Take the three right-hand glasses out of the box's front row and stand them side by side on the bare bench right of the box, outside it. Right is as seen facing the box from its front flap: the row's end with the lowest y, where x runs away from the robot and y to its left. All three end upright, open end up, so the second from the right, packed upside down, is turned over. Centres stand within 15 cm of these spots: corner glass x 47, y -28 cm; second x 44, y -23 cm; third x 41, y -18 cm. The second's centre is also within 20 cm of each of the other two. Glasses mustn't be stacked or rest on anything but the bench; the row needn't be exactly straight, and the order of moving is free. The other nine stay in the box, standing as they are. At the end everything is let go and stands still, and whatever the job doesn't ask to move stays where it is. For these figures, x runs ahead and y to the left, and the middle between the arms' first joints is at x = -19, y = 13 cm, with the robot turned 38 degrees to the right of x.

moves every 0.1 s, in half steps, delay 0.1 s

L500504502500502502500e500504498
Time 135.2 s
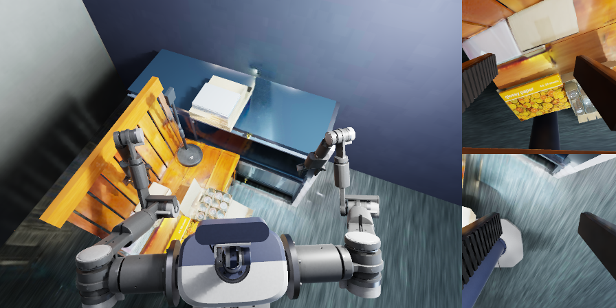C560 R597797393498600500600502503074e625765340 L391787379499599490572507569074e414762339

L500518506502506506500e501514488
L505534512503510512500e501528476
L517550517505516518500e504540464
L529564519505522520500e508548452
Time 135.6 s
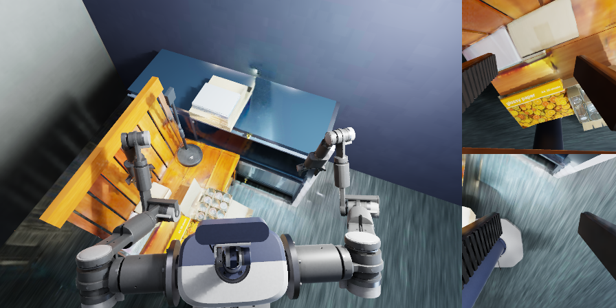C560 R597797393498600500600502503074e625765340 L392791382492599492575511565074e415766336

L547576520507530520500e511552442
L569584517509536518500e513556431
L596592506509540516500e516558423
L622596496510542510500e518556415
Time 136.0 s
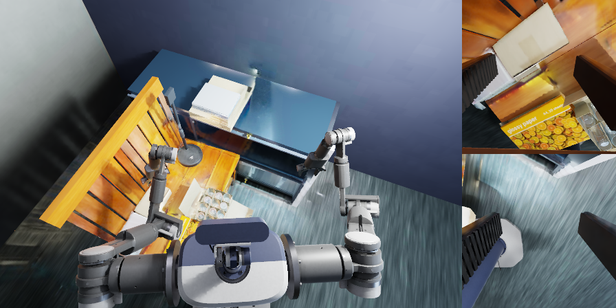C560 R597797393498600500600502503074e625765340 L404807388476597504586519548074e418776323

L647600477510546504500e520552409
L668596458510548498500e520548405
L683586436508546492500e522540405
L684574418507544486500e522532407
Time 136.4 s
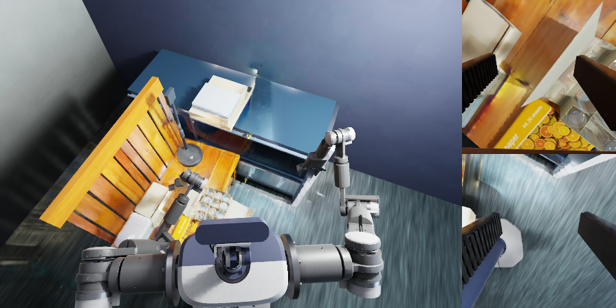C560 R597797393498600500600502503074e625765340 L438825384479595522597517519074e422786306

L676558408505540484500e520524413
L661544403503534482500e518518423
L634530410501528484500e515512435
L597518426501520488500e510508452
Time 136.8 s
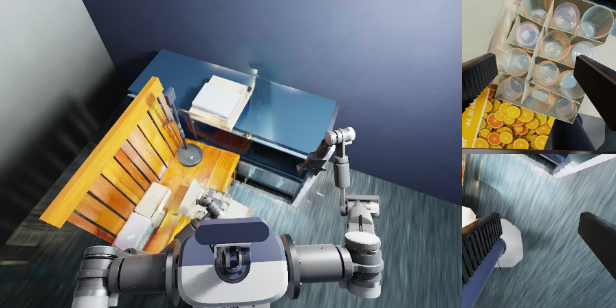C560 R597797393498600500600502503074e625765340 L474835367497595531600505492074e427791290

L556510455498510492500e505504470
L517508479e501502488
L502504494
L498504498
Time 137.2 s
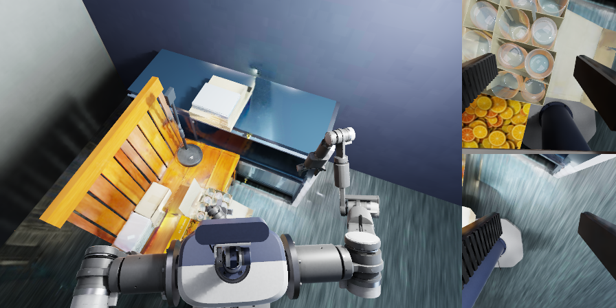C560 R597797393498600500600502503074e625765340 L485837360504595531599501486074e428791284

L496504498
L496502496
L496502498
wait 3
L498512498500500500460
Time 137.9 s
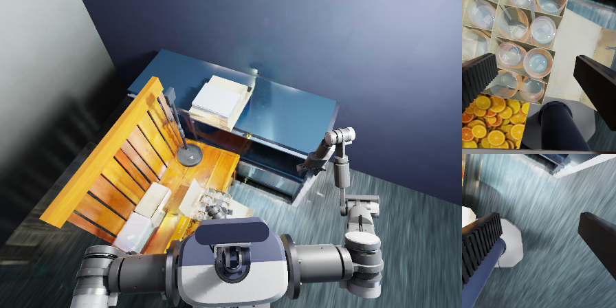C560 R597797393498600500600502503074e625765340 L485837360504595531599500485074e428791284

L494524498500500500460
L494522496500500500460
L496522496500500500460
L500528496500500500474
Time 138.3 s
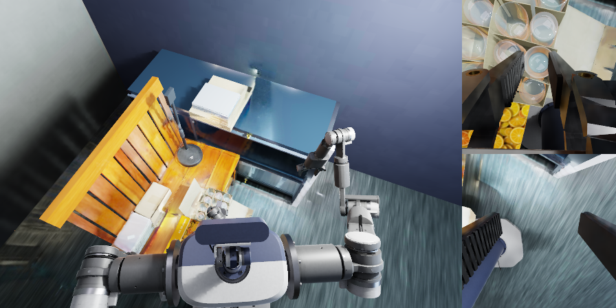C560 R597797393498600500600502503074e625765340 L485840359505595531599500485018e426792283

L500530498500500502490
L498528496e486504503
L498528498e484504501
L496528500
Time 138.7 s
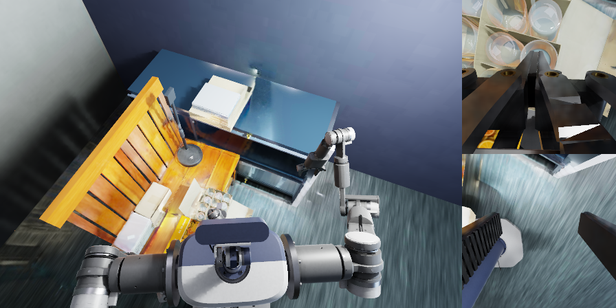C560 R597797393498600500600502503074e625765340 L485846359504595531599500486000e424793282

L498526500
L498524500
L498524498
L500522500
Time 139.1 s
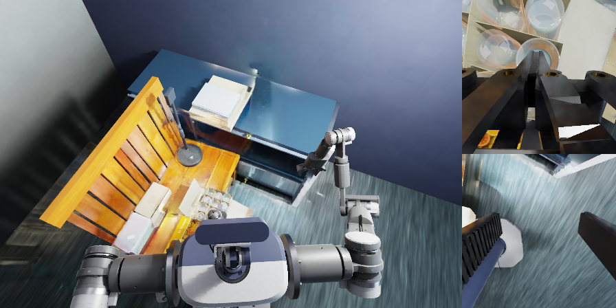C560 R597797393498600500600502503074e625765340 L485851359504595531599500485000e423793282

L502516504
L504510508
L500512502
L494514496
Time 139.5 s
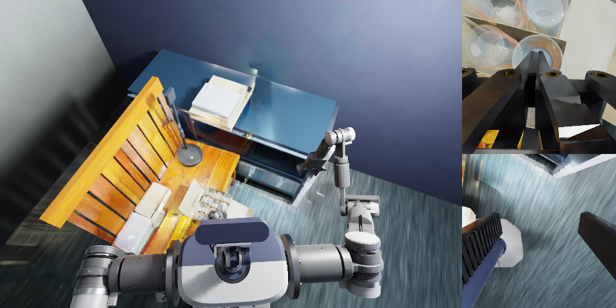C560 R597797393498600500600502503074e625765340 L485855360504595531599501485000e422793282

L494510496500500500520
L498504498500500500520
L500500500500500500517
L500500500500500500509
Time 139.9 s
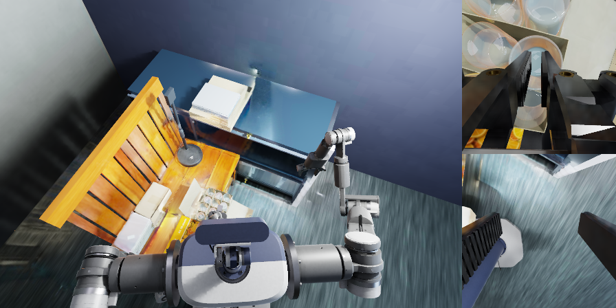C560 R597797393498600500600502503074e625765340 L485856359504595531599500485010e422793281

L500502500500500500509
L500500500500500500509
L504490502500500500509
L508480504500500500509
L506474504500500500509
L502472504500500498509
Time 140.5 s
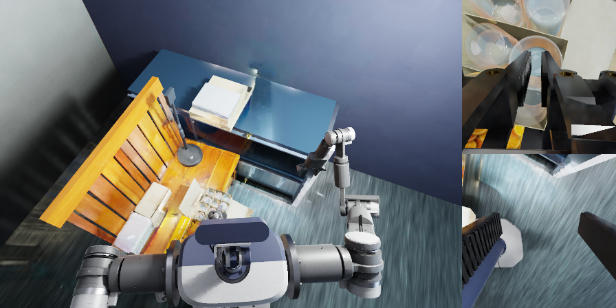C560 R597797393498600500600502503074e625765340 L485854359504595531599501486010e422793282

L502472502500500498509
L502472502500500500509
L502470502500502500509
L502470502500500500509
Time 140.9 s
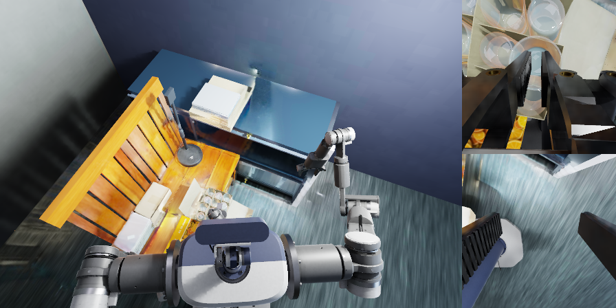C560 R597797393498600500600502503074e625765340 L485849360504595530599501485011e424793283

L502482502502500500509
L502482502502500498509
L500476500500500500509
L502472500500500500509
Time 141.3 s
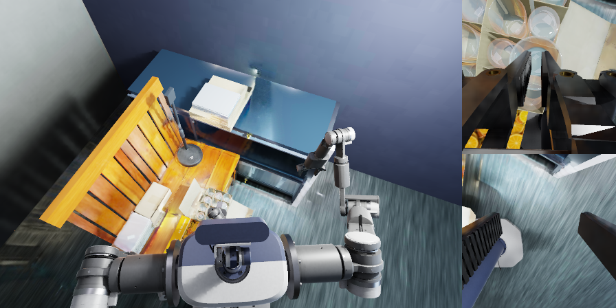C560 R597797393498600500600502503074e625765340 L485844360504595531599500486011e425792284

L502470502500500500509
L502480502500500500509
L504478502500500498509
L500472502500500498509e499498516
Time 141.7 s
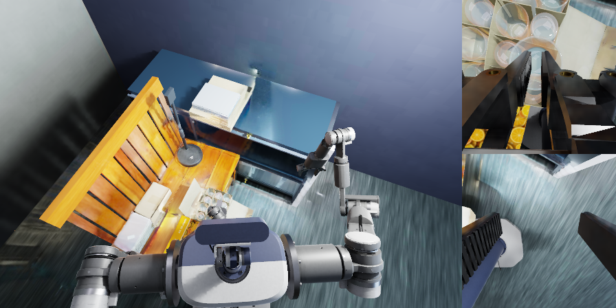C560 R597797393498600500600502503074e625765340 L485839360504595530599501486011e427792285

L502470502500500500509e499496518
L500470504502502500509
L500480502502500500509
L502492502500500500509
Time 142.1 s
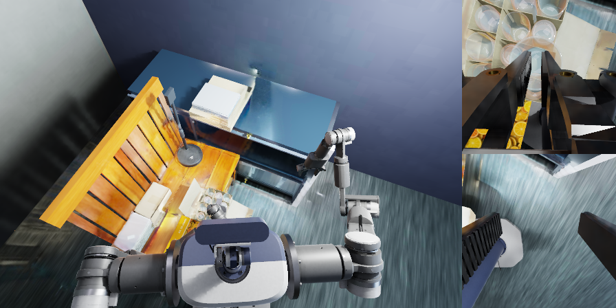C560 R597797393498600500600502503074e625765340 L485833360504595531599500485011e427791288

L502498500500500500509
L500500500500500500509
L502500500500500500509
L500500502500500500509
L500500500500500500509
L500500500500500500509
L500500500500500500509
L497502516502502500509e495498512
L492514554502504504509e486492545
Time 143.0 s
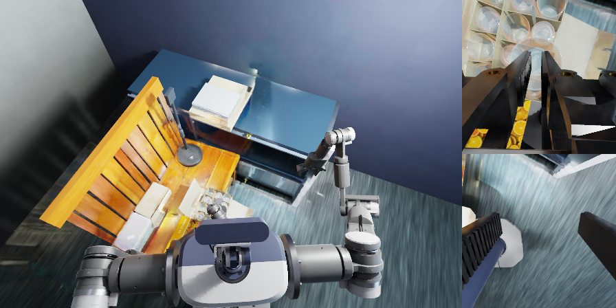C560 R597797393498600500600502503074e625765340 L485832360505595531599500485011e427790290

L479522603502506506509e476482587
L463520644502506506509e467468617
L448508670502500506509e460452632
L440492679502496502509e460440632
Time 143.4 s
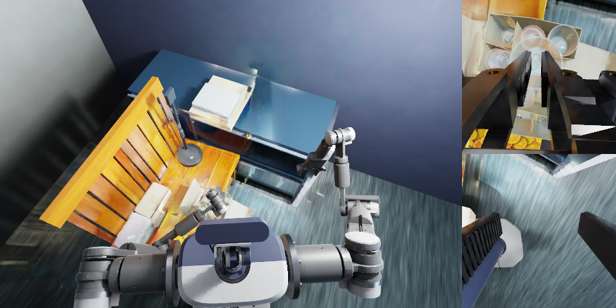C560 R597797393498600500600502503074e625765340 L481837382503595530598503480011e422786306

L438476667500494496508e463436616
L446464638502492496508e470440593
L464472584502492498508e481460557
L484484535502496500508e493482522
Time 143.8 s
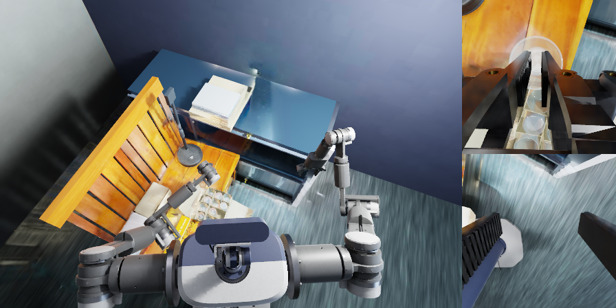C560 R597797393498600500600502503074e625765340 L471833412504595530599501484011e416775327

L496496508500500500508
L500500502500500500508
L500500502500500500508
L500500500500500500508
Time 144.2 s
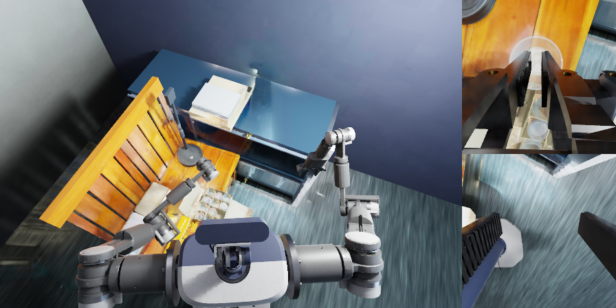C560 R597797393498600500600502503074e625765340 L470833415504595531599501485011e415773330

L498500500500500500508
L500500500500500500508
L500512500500500500508
L500524498500500500508
L500528496500500500508e476498507
L498530496498500500508e471494513
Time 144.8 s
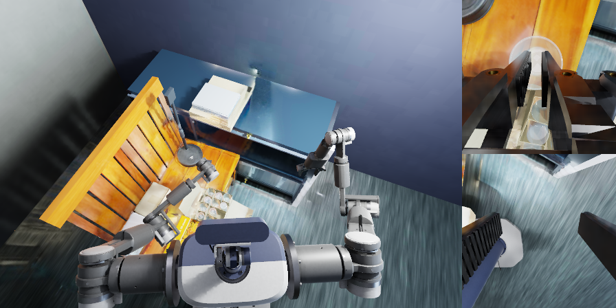C560 R597797393498600500600502503074e625765340 L470835415505595531599500485011e414773330

L490528500500500502508
L496520500500500500508
L500522498500500500508
L498526500500500500508
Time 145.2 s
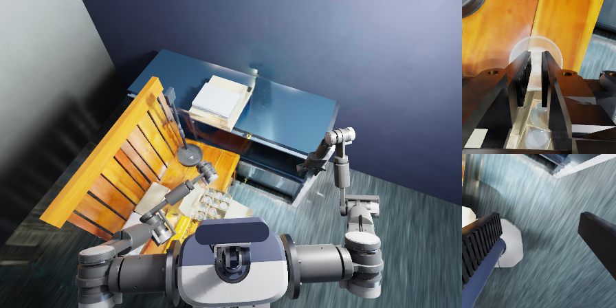C560 R597797393498600500600502503074e625765340 L470840415505595531599500485011e411773330

L498530498500500500508e488498503
L498530498500500502508e488498505
L494528498500500502508
L498514500500500500508
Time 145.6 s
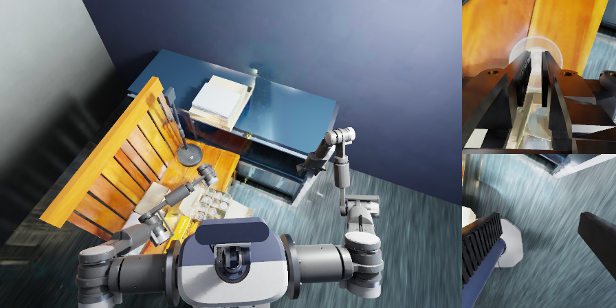C560 R597797393498600500600502503074e625765340 L470846414505595531599500485011e410773330

L500518500500500500508
L502524500500500500508
L502528496498500500508
L502528498500500500508
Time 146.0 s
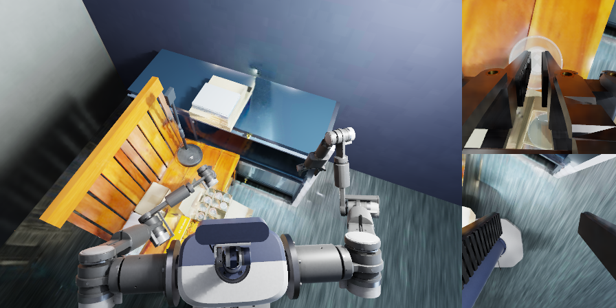C560 R597797393498600500600502503074e625765340 L470851415504595531599500485011e410774330

L502526498500500500508
L500522496500500500508
L500518498500500502508
L500514498500500502508
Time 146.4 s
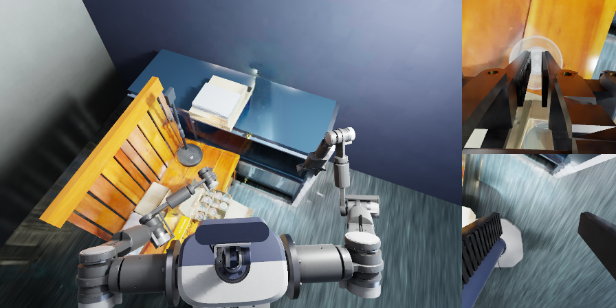C560 R597797393498600500600502503074e625765340 L470856414504595531599500485011e410774329

L500510500500500500508
L500506500500500500496
hold
L498504496
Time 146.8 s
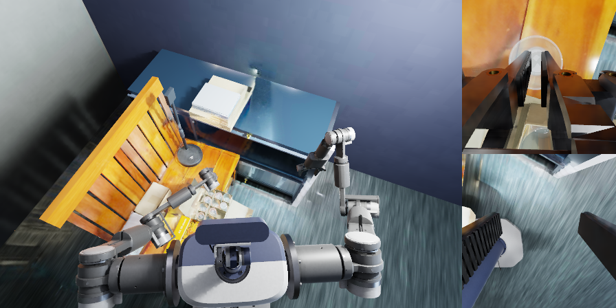C560 R597797393498600500600502503074e625765340 L471857415505595532599500485008e411774329

hold
hold
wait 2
L496494500
L492490498
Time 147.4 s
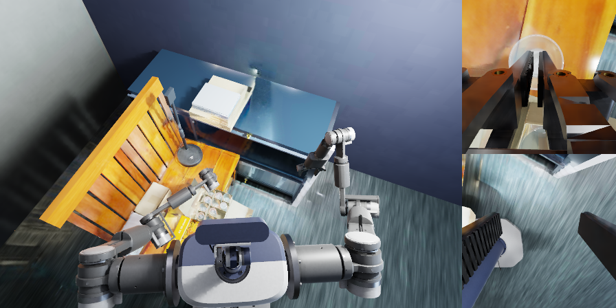C560 R597797393498600500600502503074e625765340 L471857414504595531599501485006e411775329

L496484496
L498478494
L500472498
L500472502
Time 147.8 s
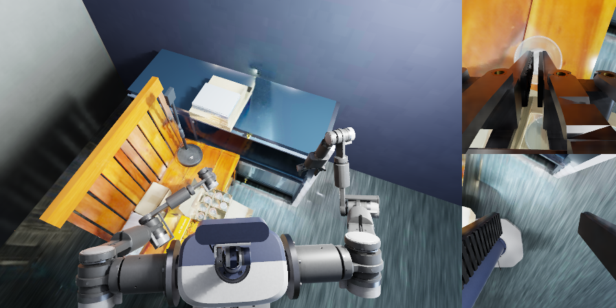C560 R597797393498600500600502503074e625765340 L470853413504595531599501485006e410775329

L500472504
L500470504
L500470504
L500482504
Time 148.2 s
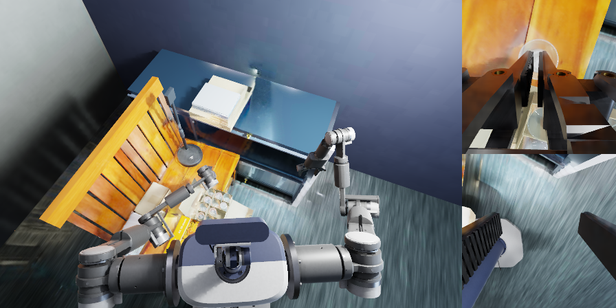C560 R597797393498600500600502503074e625765340 L470848413504595531599501485006e409774329

L500494504
hold
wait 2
L504500494500504500500e500502496
L517502479498512500500e505510486
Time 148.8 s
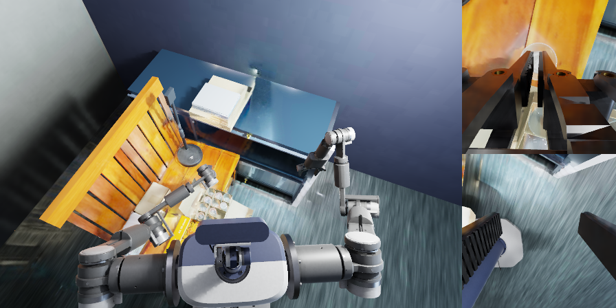C560 R597797393498600500600502503074e625765340 L470846414504595531599501484006e409774329

L532506459498524498500e507522472
L543508442498534498500e508532456
L549508428500540498500e512536447
L552506420500542496500e513538439
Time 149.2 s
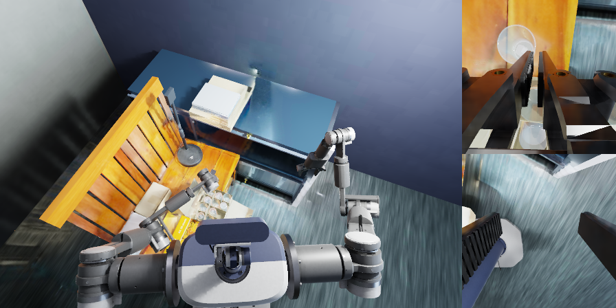C560 R597797393498600500600502503074e625765340 L476847405511595529593501463006e410778323

L550504416500542496500e515536435
L546498422502540496500e515534437
L539496430504538496500e513528439
L529494439502530496500e510524446
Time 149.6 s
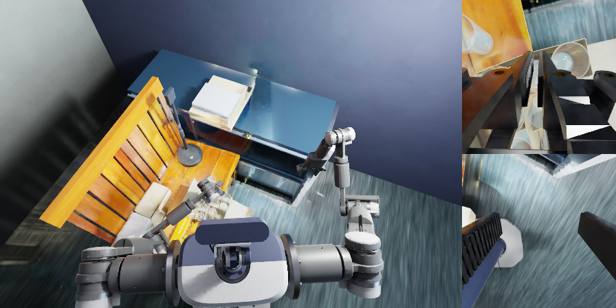C560 R597797393498600500600502503074e625765340 L486846389521594526576501435006e413786311

L520496453502522496500e508516458
L513498473502512498500e505510472
L505500486e502504490
L502500496
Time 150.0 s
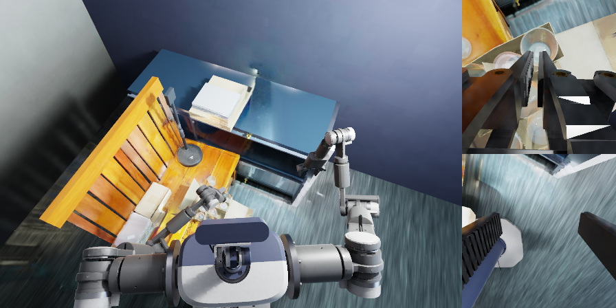C560 R597797393498600500600502503074e625765340 L490845381526593524566501425006e415789303

hold
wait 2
L510504506500500500494
L517506515500500500494
L521506517e497488532
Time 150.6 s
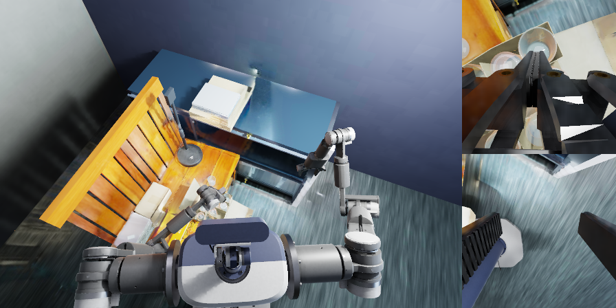C560 R597797393498600500600502503074e625765340 L491846382526594524566501425000e415788304

L513504513e487488531
L506506510
L508512510
L502520502
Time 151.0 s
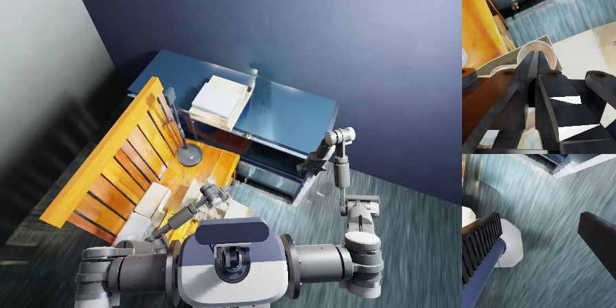C560 R597797393498600500600502503074e625765340 L494848384526594524566501425000e414787308

L494524498e480500505
L494520498e478500507
L494520500
L498520502
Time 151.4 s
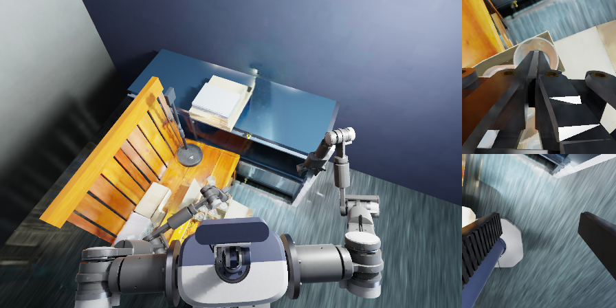C560 R597797393498600500600502503074e625765340 L494852384527593524566500425000e413787309

L502514504
L506508506
L502512500
L496516496
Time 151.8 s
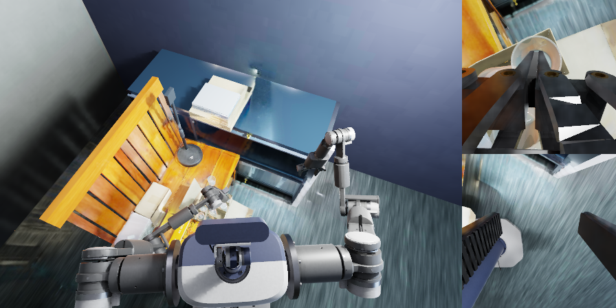C560 R597797393498600500600502503074e625765340 L494855385526593524566501425000e413786309

L494512496500500500520
L498504498500500500520
L500500500500500500517
L500500500500500500510
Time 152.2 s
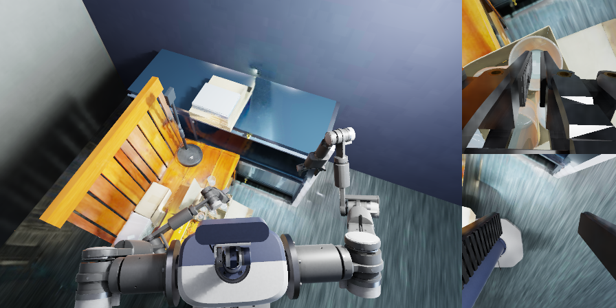C560 R597797393498600500600502503074e625765340 L494856384527593524566500425009e413787309

L500500500500500500510
L500502500500500500510
L504490502500500500510
L508478502500500500510
L506474502500500500510
L504472502500500500510
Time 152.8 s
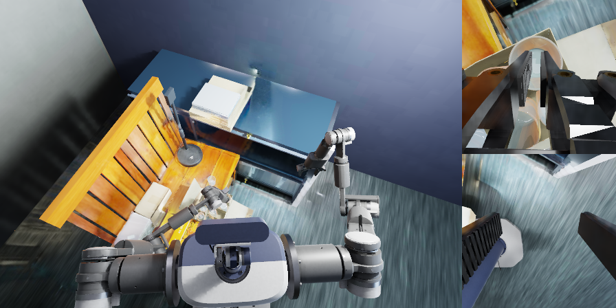C560 R597797393498600500600502503074e625765340 L494854384526594524566501425010e413786309

L502472502500500500509
L504472500500500498508
L504470500500500498508
L502470502500500500508e495494514
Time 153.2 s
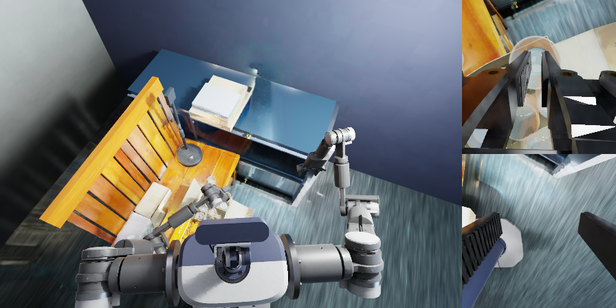C560 R597797393498600500600502503074e625765340 L494848384526594524566500425011e414786311

L502470502502500500508e495494516
L500470504502500500508
L500472502500500500508
L500472502500500500508
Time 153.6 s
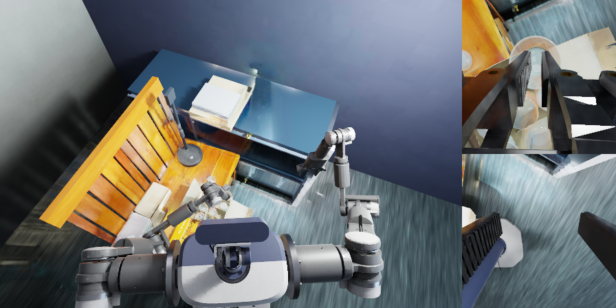C560 R597797393498600500600502503074e625765340 L495842384526594524566500425011e413785313

L502470502500500498508
L502470502500500498508
L502470502502500500508
L502470502502500500508
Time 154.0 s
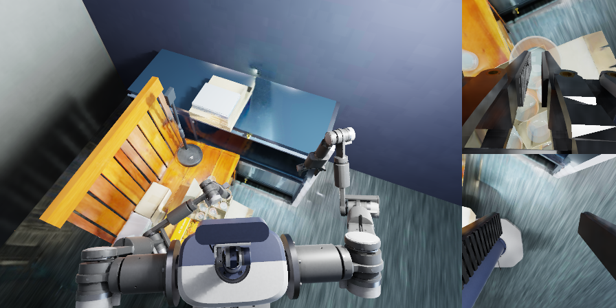C560 R597797393498600500600502503074e625765340 L494836384526594524566500425011e414784314

L502470502500500500508
L502470502500500500508
L502482502500500498508e495494514
L502494502500500498508e492496510
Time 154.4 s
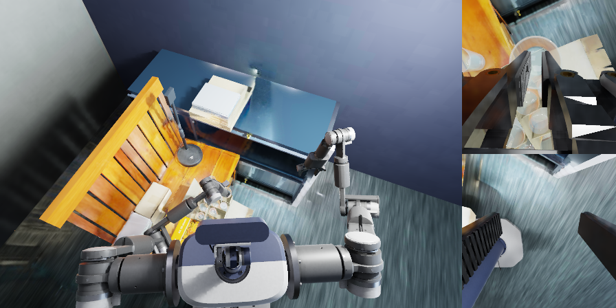C560 R597797393498600500600502503074e625765340 L495831384527594524566500425011e415783316

L498500502500500500508
L500500502500500500508
L500500502500500500508
L500500502500500500508
L500500500500500500508
L500500500500500500508
L495504516502496502508e500496506
L479512559502488502508e499486522
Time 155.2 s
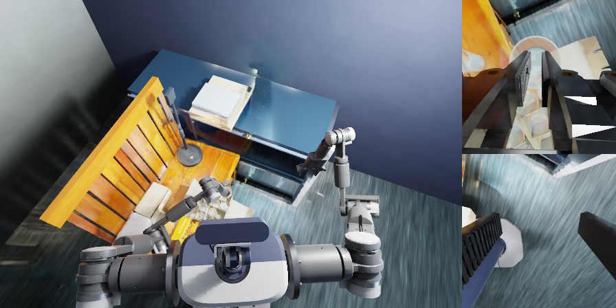C560 R597797393498600500600502503074e625765340 L495830385527593524567500425011e414782318

L457522610502478502508e494472542
L431524651504468502508e491460560
L410522674504462502508e491450568
L396516677504458500508e493442570
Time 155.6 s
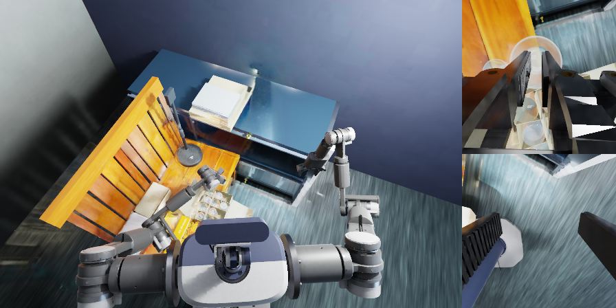C560 R597797393498600500600502503074e625765340 L485836409521593530579502439011e413776327

L394506663504460498508e493442564
L404498638504466496508e493446556
L421498600502472496508e492456542
L451494560502482496507e495474524
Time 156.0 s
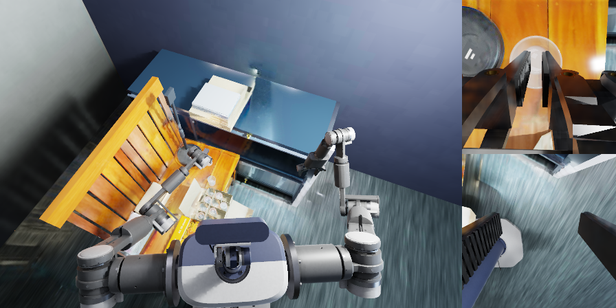C560 R597797393498600500600502503074e625765340 L464838441513592537593501463012e411765338

L479496523502494498507e498490508
L496498504500500500507
L500500498500500500507
L500500500500500500507
